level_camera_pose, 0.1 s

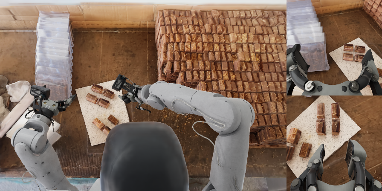R -95 979 425, -69 64 32, 42 0 91, 47. L -352 884 391, 25 26 93, 97 0 -26, 121. Camera 1112, 1 92 39, 100 -1 0
R476745356431564532542500591047 L412721348525526593597500474121

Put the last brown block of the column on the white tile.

done
